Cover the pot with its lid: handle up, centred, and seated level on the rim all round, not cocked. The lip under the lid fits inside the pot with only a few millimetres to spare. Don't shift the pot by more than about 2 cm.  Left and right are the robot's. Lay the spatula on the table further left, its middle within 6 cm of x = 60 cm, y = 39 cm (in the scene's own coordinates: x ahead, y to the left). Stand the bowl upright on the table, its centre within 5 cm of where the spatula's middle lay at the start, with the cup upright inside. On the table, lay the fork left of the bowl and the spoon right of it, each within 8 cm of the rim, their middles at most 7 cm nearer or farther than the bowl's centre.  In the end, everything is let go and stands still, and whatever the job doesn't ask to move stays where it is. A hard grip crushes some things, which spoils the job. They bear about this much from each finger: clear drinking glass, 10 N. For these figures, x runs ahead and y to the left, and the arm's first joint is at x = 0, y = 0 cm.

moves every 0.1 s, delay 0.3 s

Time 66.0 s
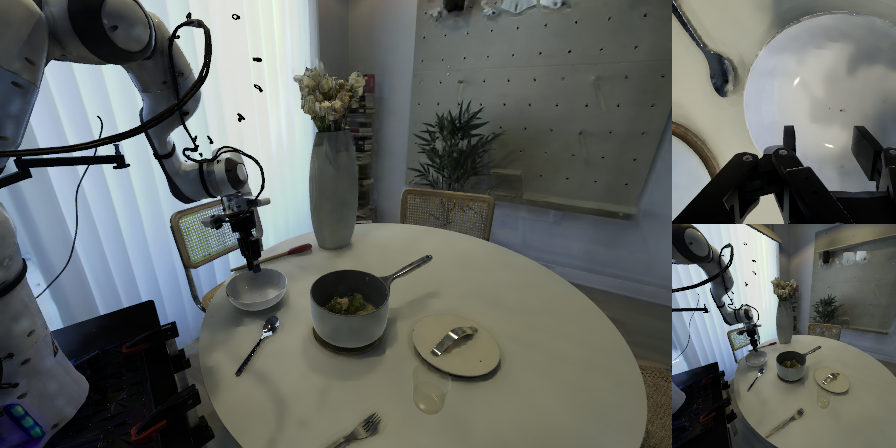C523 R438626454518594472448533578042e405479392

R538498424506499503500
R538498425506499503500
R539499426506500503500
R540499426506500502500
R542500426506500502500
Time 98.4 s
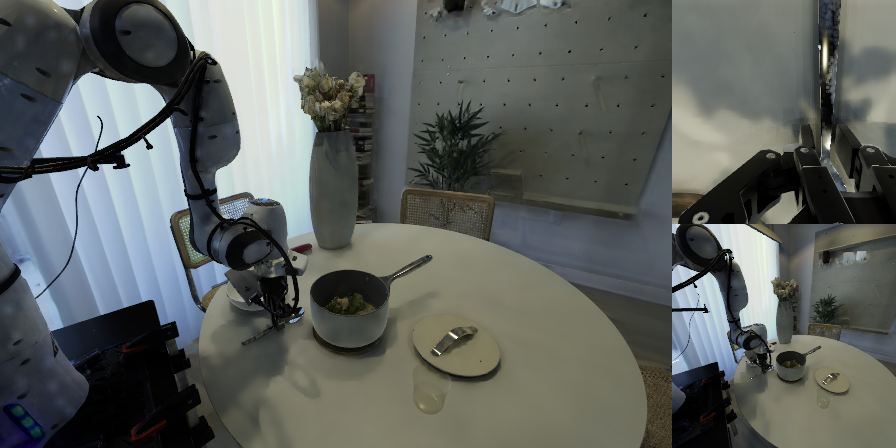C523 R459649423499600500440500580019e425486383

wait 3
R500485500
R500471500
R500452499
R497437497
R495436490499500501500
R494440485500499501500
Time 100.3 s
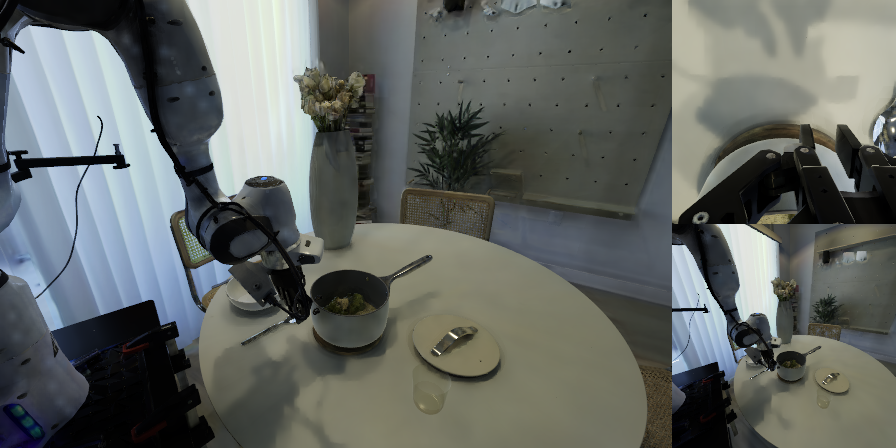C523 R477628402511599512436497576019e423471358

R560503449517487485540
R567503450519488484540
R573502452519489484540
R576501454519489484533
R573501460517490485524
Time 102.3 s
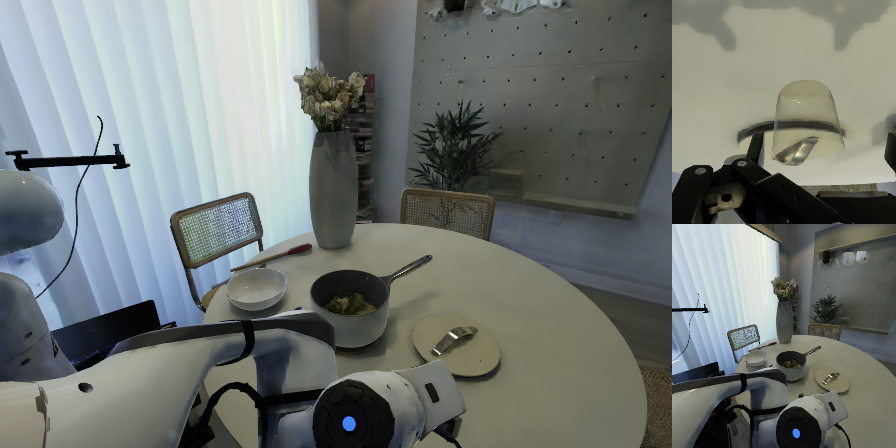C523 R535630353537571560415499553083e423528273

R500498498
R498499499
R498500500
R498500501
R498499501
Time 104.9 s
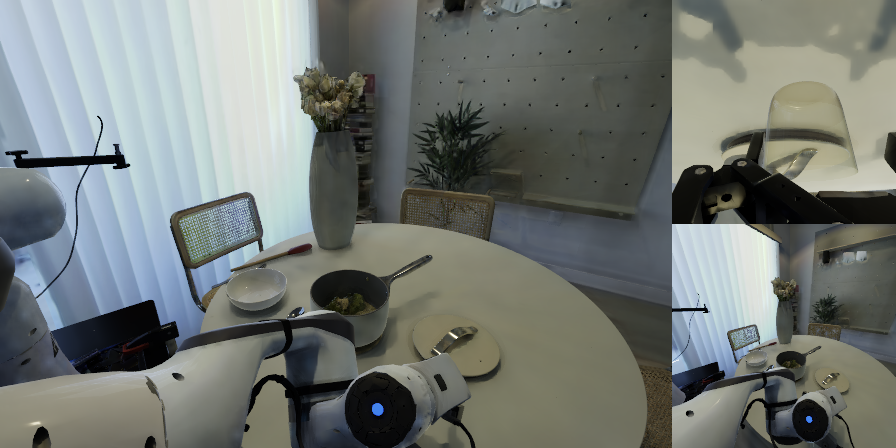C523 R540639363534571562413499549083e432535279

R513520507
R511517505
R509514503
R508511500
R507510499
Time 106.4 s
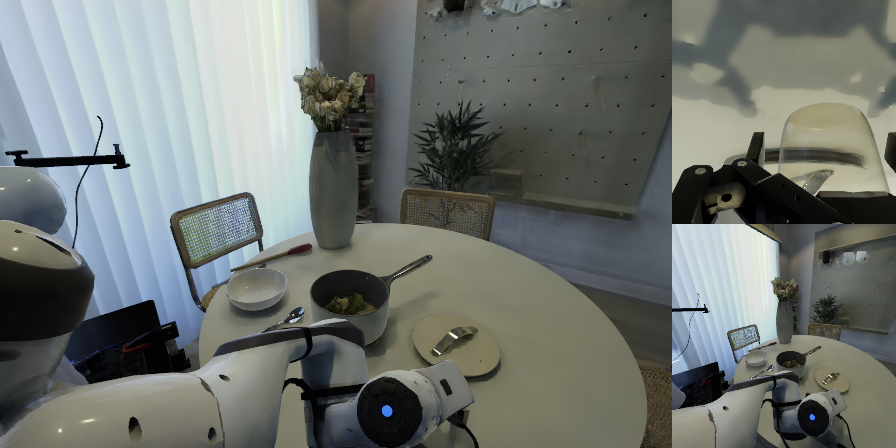C523 R545647368536571560414500551083e438541285

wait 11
R498500500500500500489
R498500500500500500489
R499499499500500500492
hold
hold
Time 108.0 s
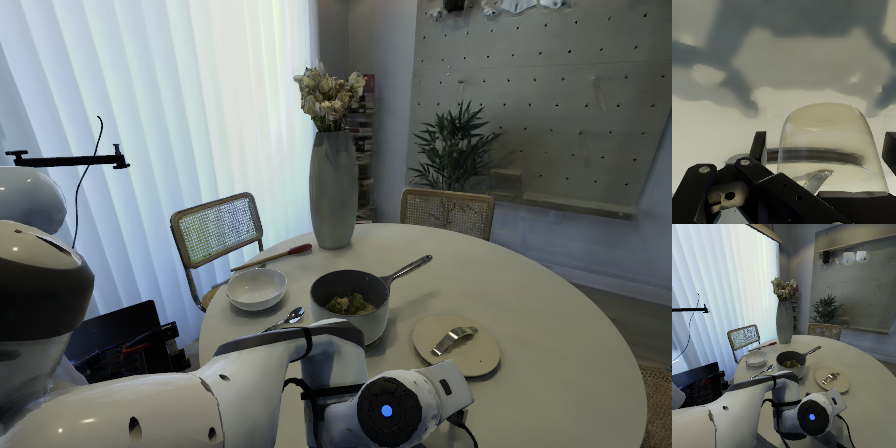C523 R545647368536571560414499552076e438541285

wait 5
R500495500
R500490500
R500486500
R500482500
R500480501
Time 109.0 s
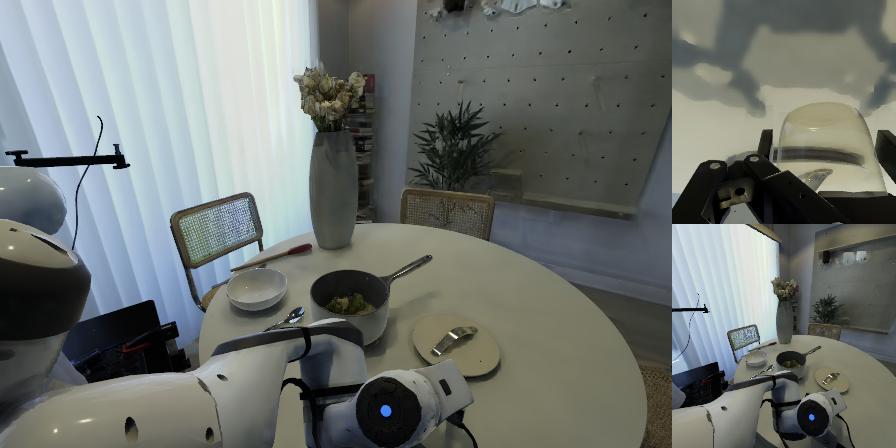C523 R545646367536571560414500552071e438541285

R500479501
R500475501
R499472501
R499478500
R498486500
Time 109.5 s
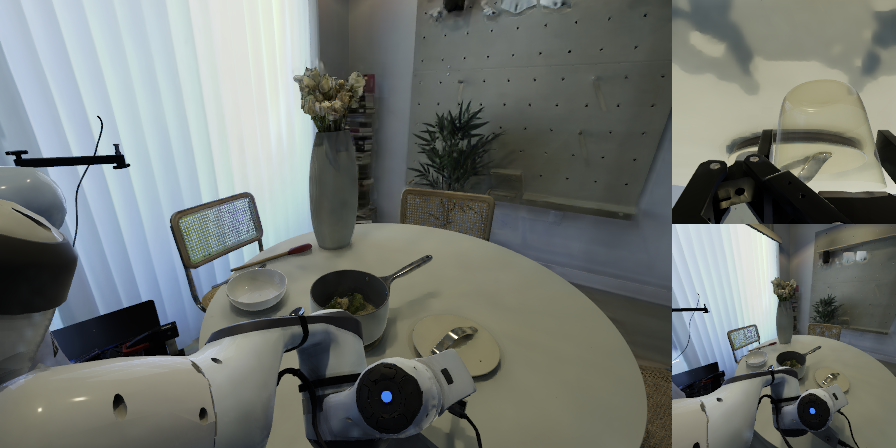C523 R545640367536571560414500552071e437536284

R498493500
R499497501
R500498501
R501498501
R501498501
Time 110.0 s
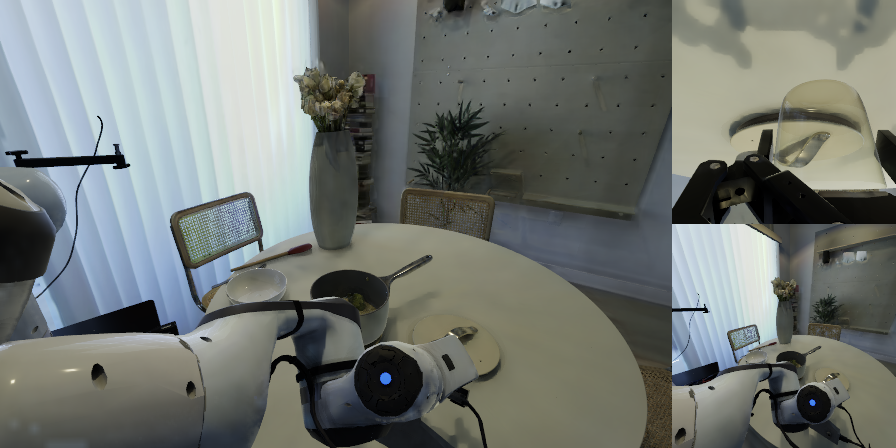C523 R545635367537571560414501552071e436532283

R501498501
hold
hold
hold
hold
hold
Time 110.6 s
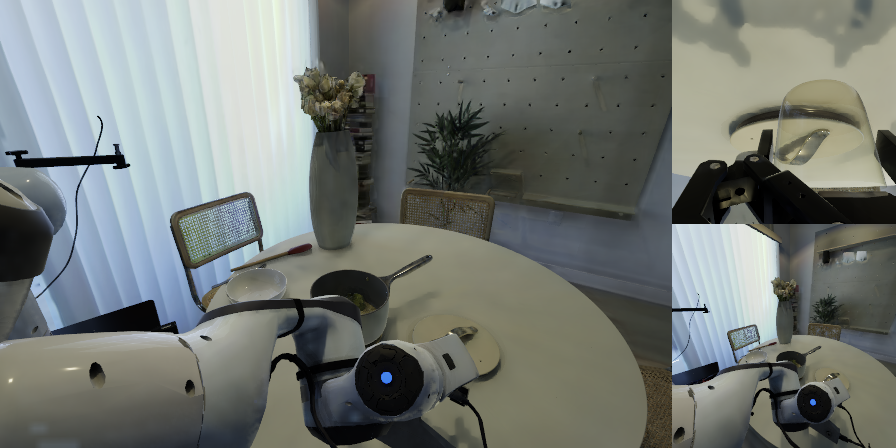C523 R545634368536571560415500552071e436532283

hold
R486497499500497499500
R471494498500494499500
R446488502500491499500
R426483505500488499500
R413480513499486499500
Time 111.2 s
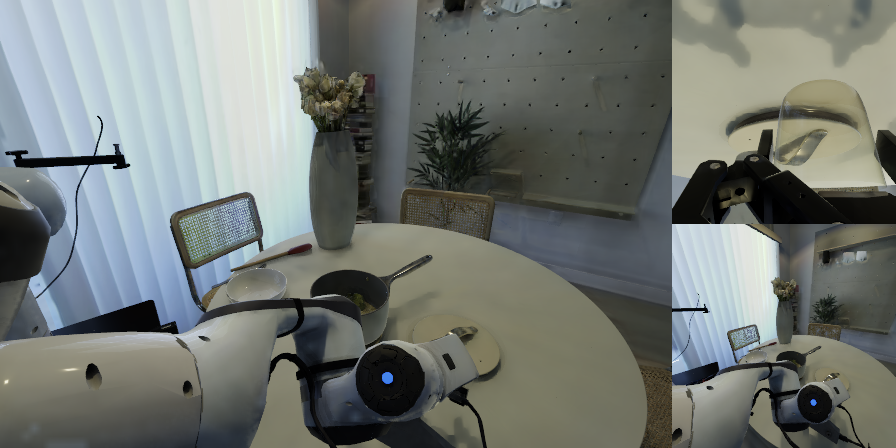C523 R544634368535571561414499551071e435531282

R407478520499485499500
R407478529498483499500
R410478535498482498500
R415480541498482498500
R420481544498482497500
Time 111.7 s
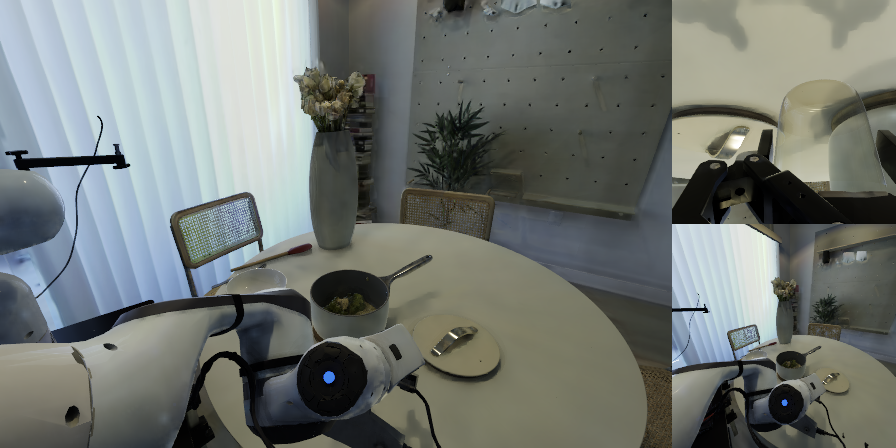C523 R518630372525570567408497538071e425525274

R425482547498483497500
R429482550498484496500
R434483553498485495500
R438484556498485494500
R441487559497485495500
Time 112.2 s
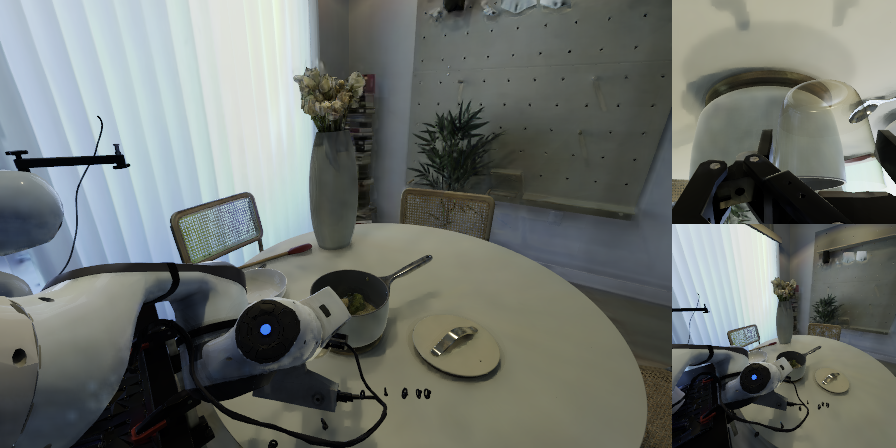C523 R485624388508570571401495516071e420516273

R444489561497485495500
R448490564498484495500
R452491567498484495500
R459492572499486495500
R464494576500488495500
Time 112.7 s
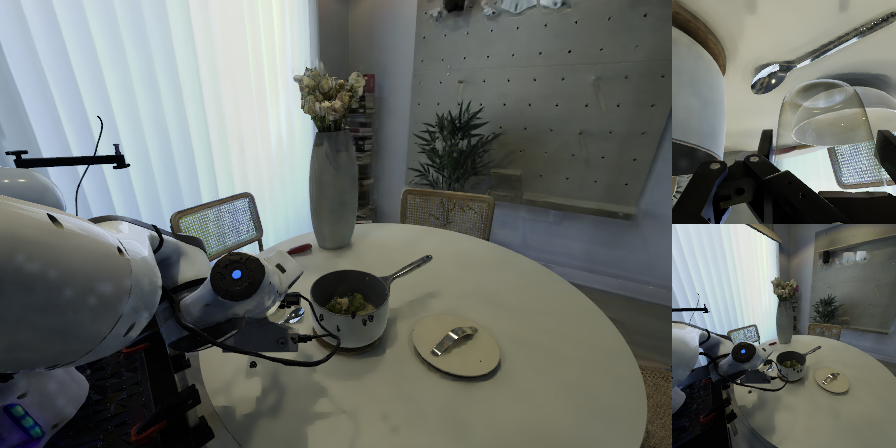C523 R457620411492570571400496493071e431507286

R476496574500490496500
R486498572500491496500
R499499561501493496500
R506498553502495496500
R509503541503497498500
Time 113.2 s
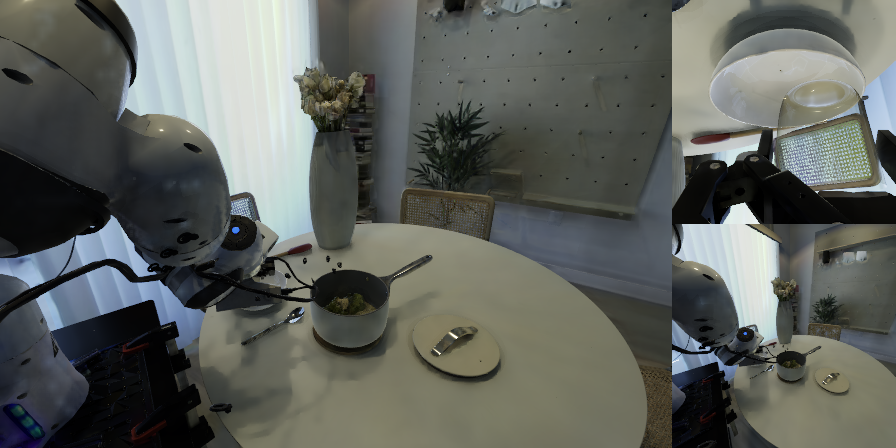C523 R437619436478571567404496472071e446502312

R509508533503498499500
R507516525
R505522519
R504519515503501501500
R503511514503501500500
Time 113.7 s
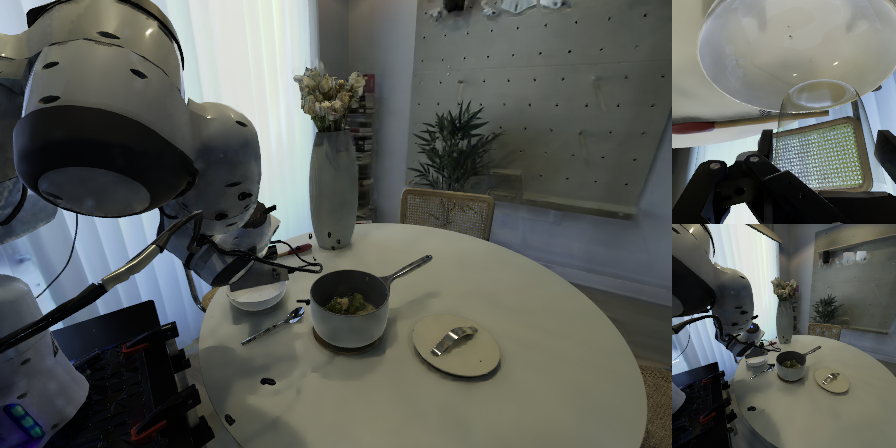C523 R436619450475573564406500465071e451502328

R504504513504501499500
R504500512504501499500
R505499511504501499500
R504499511504501499500
R503499510504501499500
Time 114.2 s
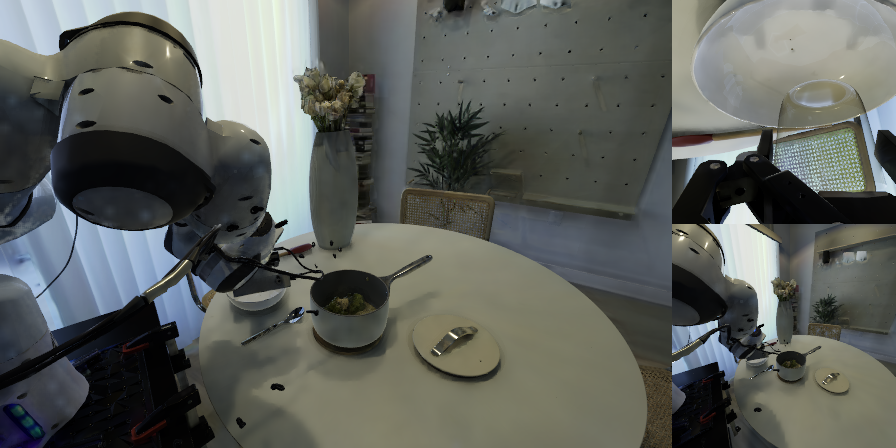C523 R436625452474573563406497465071e454507331

R501500507503500499500
R500501504
hold
hold
hold
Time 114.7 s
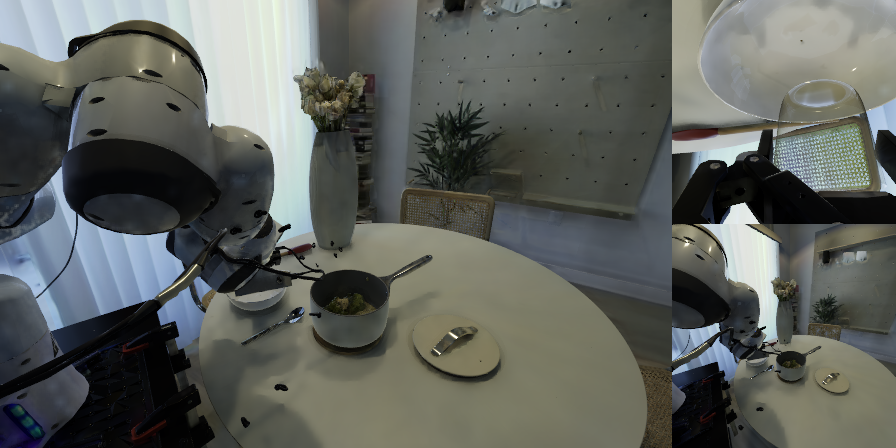C523 R437625455475571566406499466071e454509333

hold
hold
hold
hold
hold
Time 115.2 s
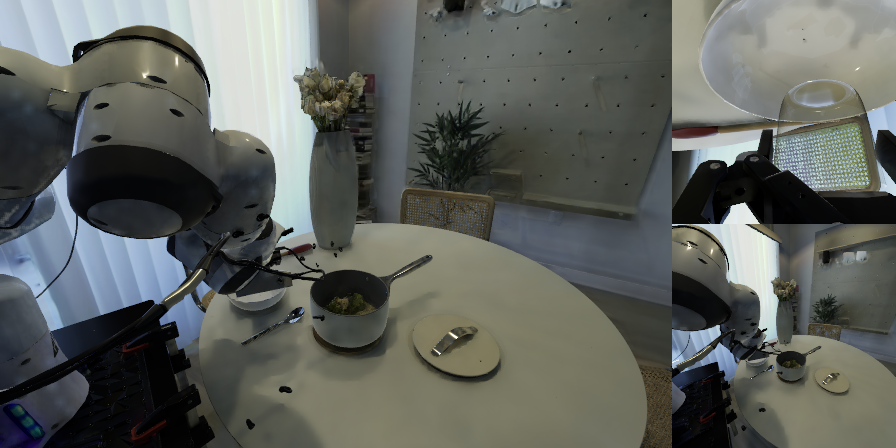C523 R437625456475571566406500465071e455510333

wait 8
R500509502
R501519504
R501526505
R501531507
R501529509
R501526510
R501522509
R501520508
R501519508
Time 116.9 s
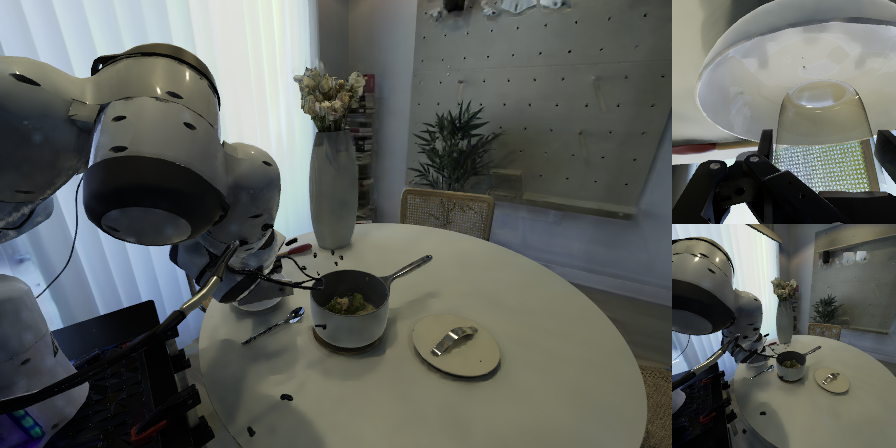C523 R437632454475572565406499465071e456513335

R501518507
R501518507
R500519507
R500515507501500500511
R499512507501500500511
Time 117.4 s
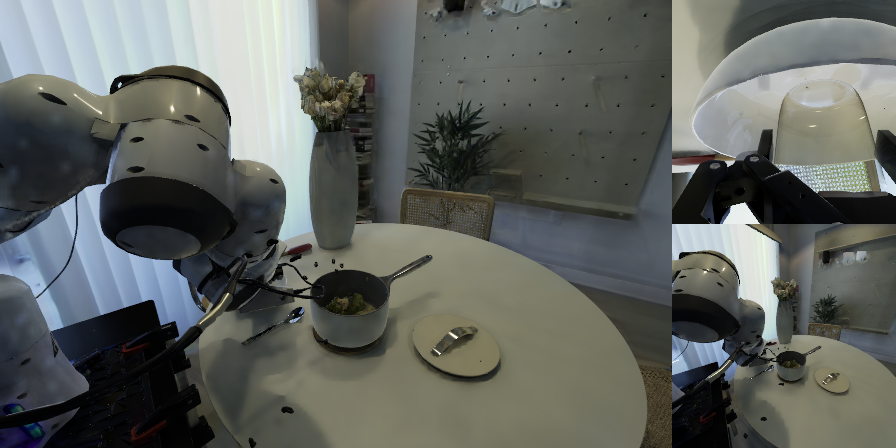C523 R437638455475572565406499465071e457518337

R500509507501501500508
R500507506
R500507506
R499506506
R499506505
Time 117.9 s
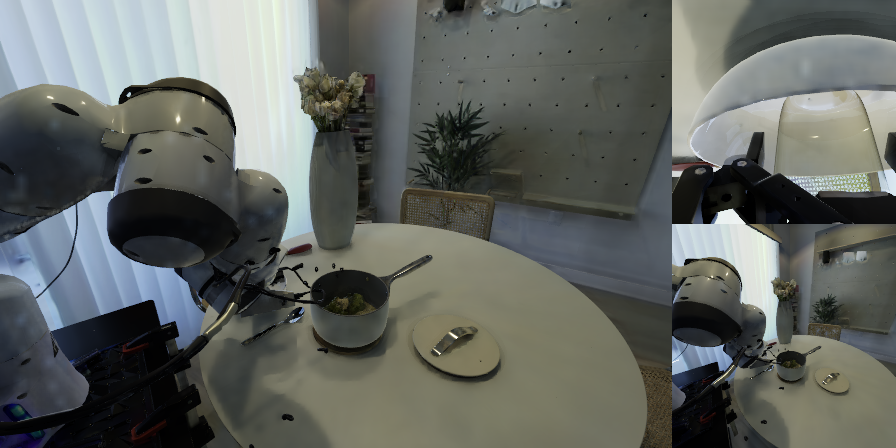C523 R438640455475571565406499465083e458521338

R499504504
R500502502
hold
hold
hold
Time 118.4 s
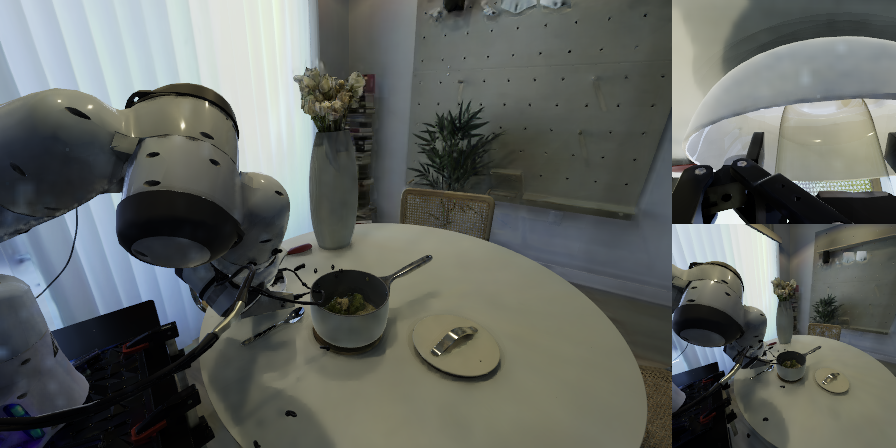C523 R437642456475571566406500465083e458522340

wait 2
R503489489
R507479480
R512461463
R514445448
R519442441497499500500
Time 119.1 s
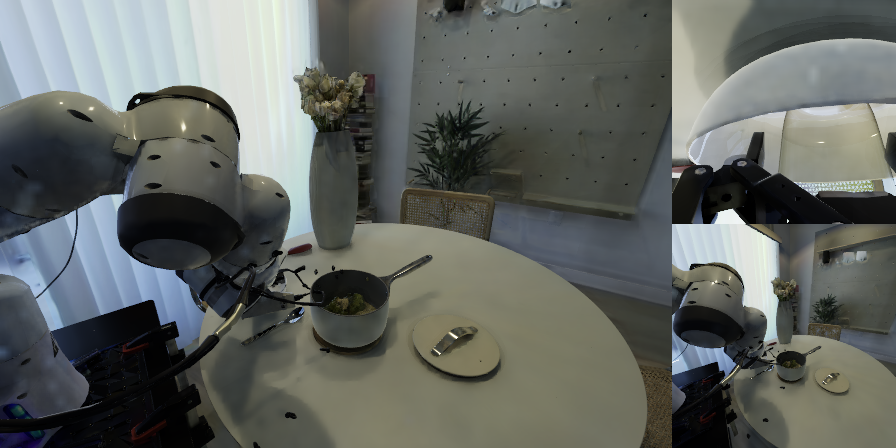C523 R438642457476571566406500466083e458522340

R525445440496501500500
R535458450493505500500
R539469462492509500500
R551475471490514501500
R561478475488518503500
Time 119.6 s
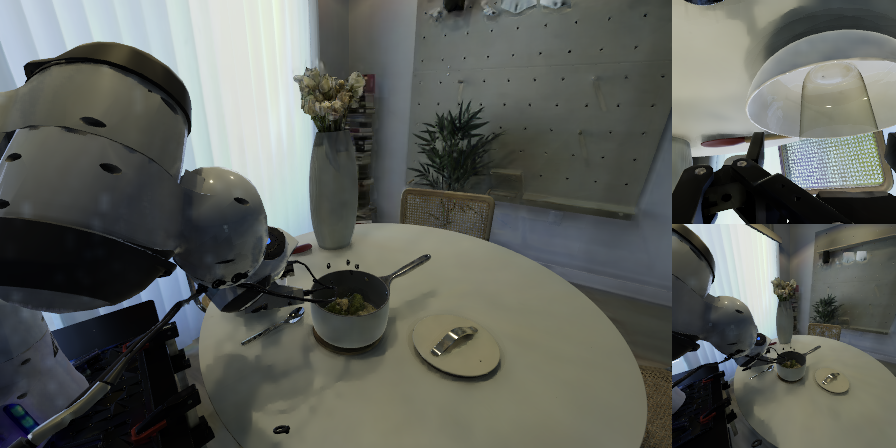C523 R447627444478569569404499471083e453515315

R571478475486521504500
R578478472485523504500
R581479471485524504500
R582481470485524504500
R582484472485522504500
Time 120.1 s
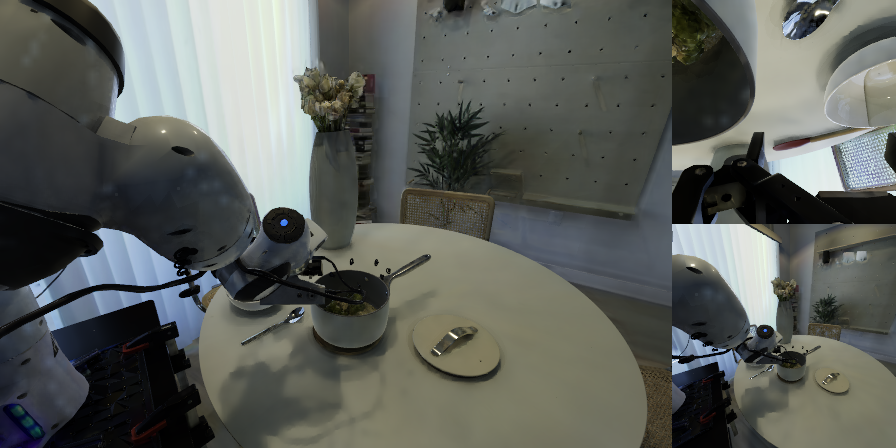C523 R472616433493574567400494495083e445504307

R583485474486521504500
R584489474487521504500
R585493473487521504500
R585498472487522505500
R585500472487523505500
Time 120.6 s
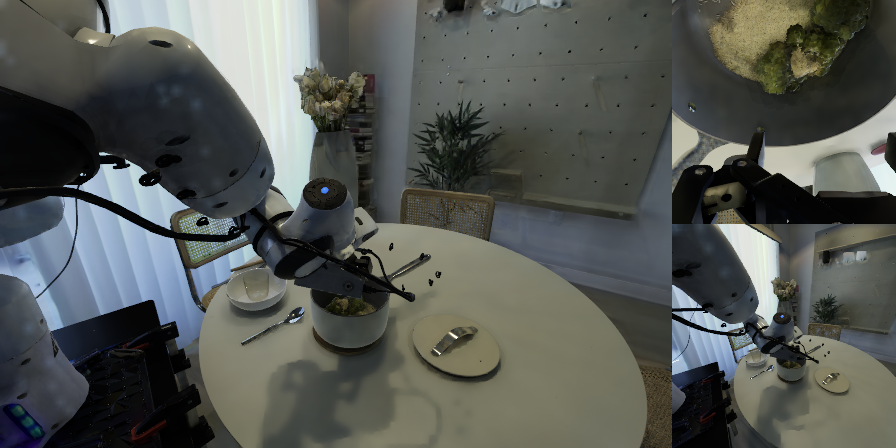C523 R501611424507581558403491524083e443495312

R585505473487526506500
R585508474487527506500
R582516476487526506500
R580523477489525506500
R569533482491522506477
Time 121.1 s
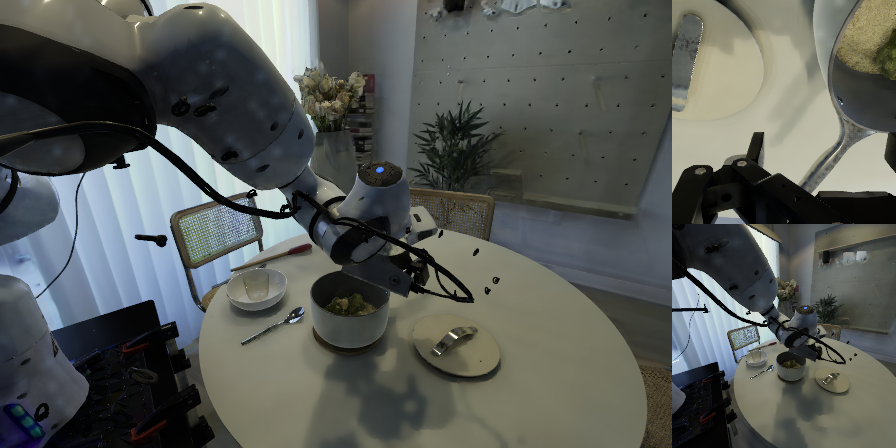C523 R534610415520588543415493553083e446494325

R560541484493519506477
R545549488495515506480
R534551490496513506490
R521550492497509505500
R513547494498505504500
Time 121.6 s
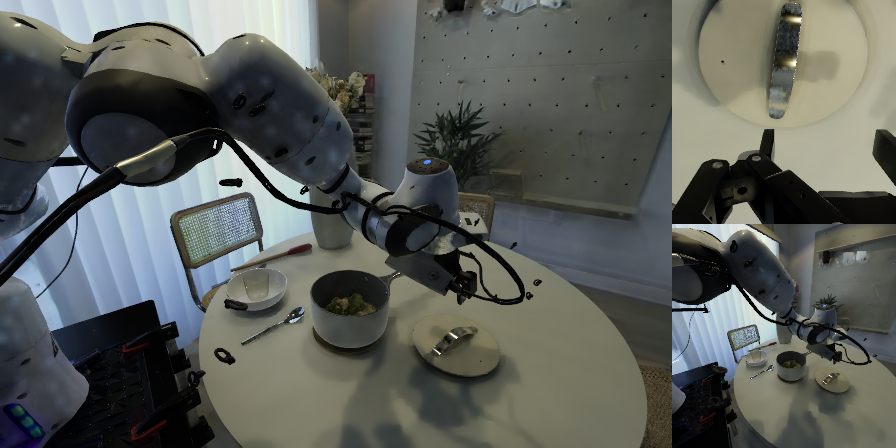C523 R564615407528593522437500578065e453504343

R506540495499503504500
R502535494499502504500
R501525494499502504500
R500517494499501503500
R499512494499501503500
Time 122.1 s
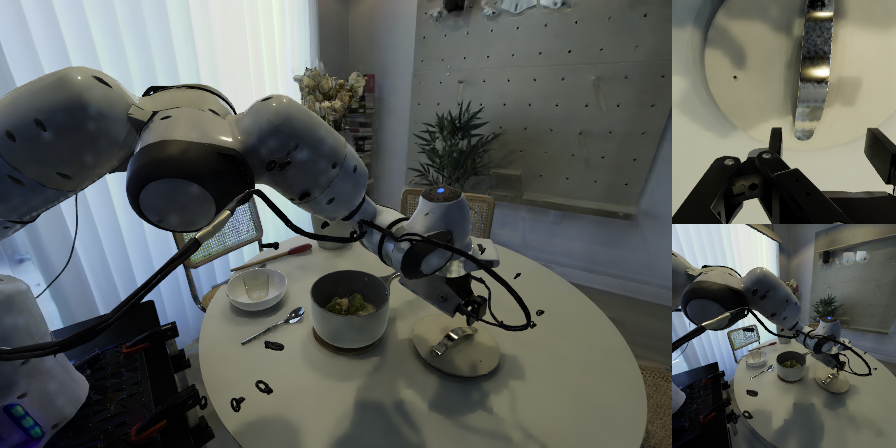C523 R571629406528594518443501582059e457518349

R497510494499500503500
R496510494498500504500
R495511494498500504500
R496510495499500503500
R497507497
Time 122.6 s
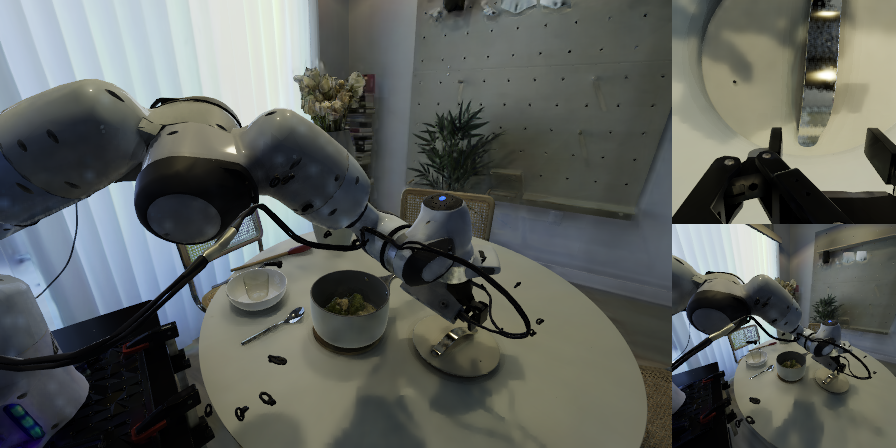C523 R572632406528594518444500583059e458522349

R498504498
hold
hold
hold
hold
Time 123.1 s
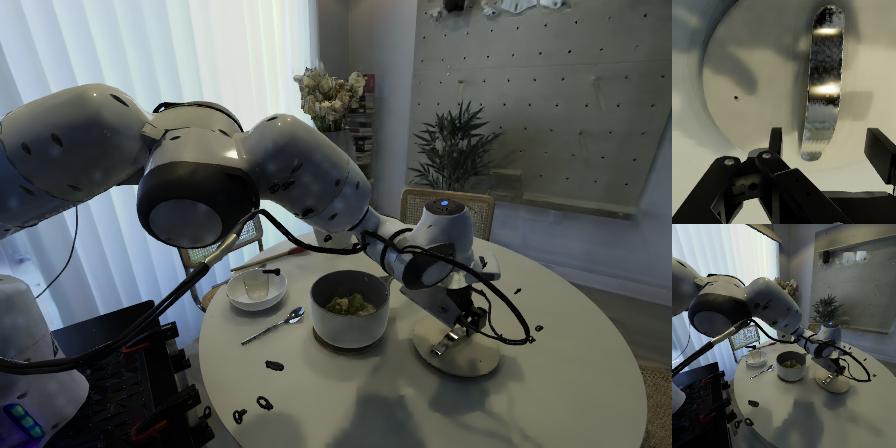C523 R571635405526595517445500583059e458524350

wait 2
R499505501500501500500
R499511502500502500500
R499515502
R500517502
R502516501
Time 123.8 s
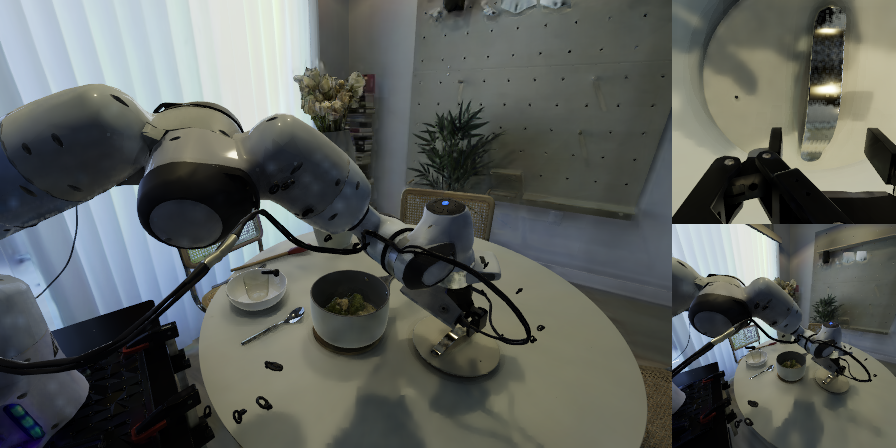C523 R571635405525595517444500583059e458524350

R504513501
R505511501
R505510501
R505507501
R505504501
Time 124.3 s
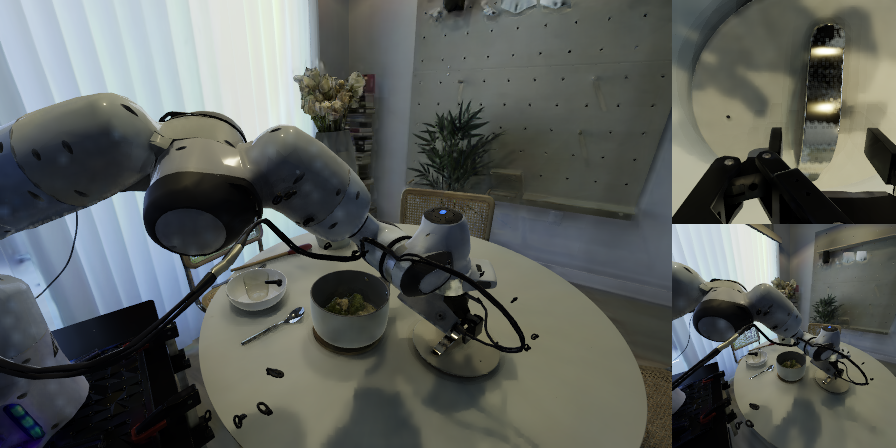C523 R570641405524596516444500583059e458527351

R505502502
R505501502
R504501501501502499460
R502501501501502499460
R501501501500502499460
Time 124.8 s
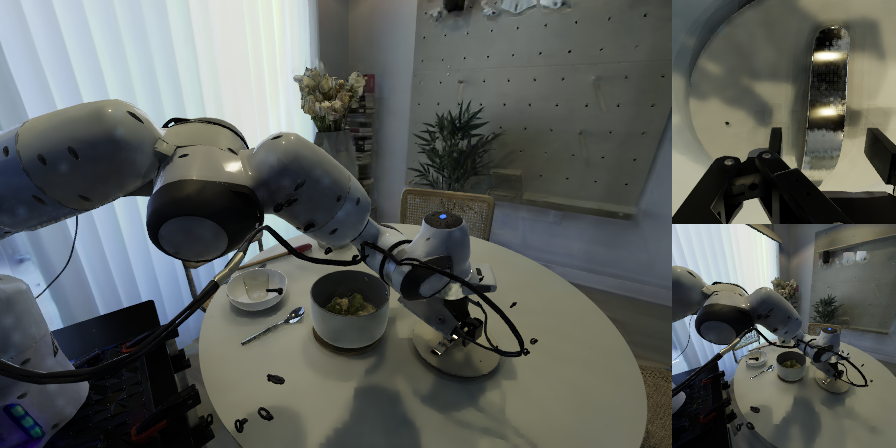C523 R570643405524596516444500583059e458529351

R500501500500501500460
R500500500500501500463
R500499500500500500473
R500499500500500500473
R500499500500500500473
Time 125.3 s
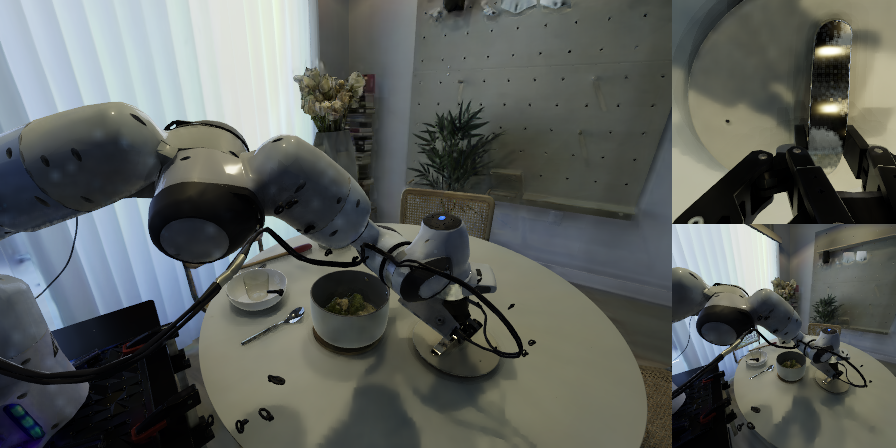C523 R571643406525595517446500584027e458530352

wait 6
R500495500
R500491500
R500484500
R500478500
R499467500
R498457500
R496462499
R492472499
